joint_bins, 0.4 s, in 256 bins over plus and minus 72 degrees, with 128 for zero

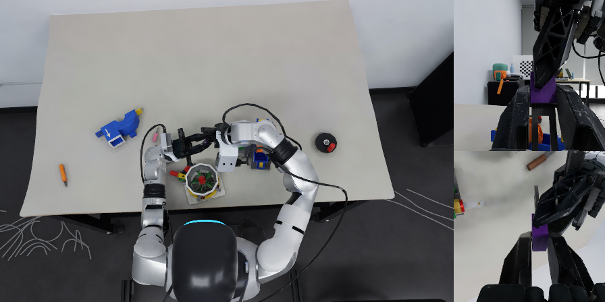R joints -87 -41 53 20 -11 -48 70, 329 8 215, 28 47 -84, -13 88 45, 12. L joints -34 11 5 28 -31 1 -81, 327 18 202, 13 -90 41, -99 -14 0, 20. Camera -10 -36 1051, 34 0 -94, -1 -100 -1

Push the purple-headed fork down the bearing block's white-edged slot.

128 128 128 128 128 128 128 0 128 128 128 128 128 128 128 98
